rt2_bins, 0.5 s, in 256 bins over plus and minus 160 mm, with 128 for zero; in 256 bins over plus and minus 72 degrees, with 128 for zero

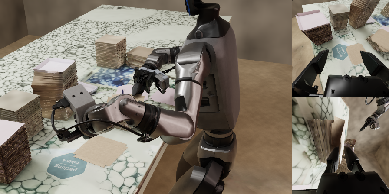R 213 -7 67, 4 93 -36, 1 36 93, 14. L 231 340 147, 71 -42 -57, -48 -88 5, 82. Camera -174 975 620, 30 -83 -47, -94 -33 0

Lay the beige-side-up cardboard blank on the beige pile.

0 127 73 129 120 157 99 210 128 128 128 128 128 128 0
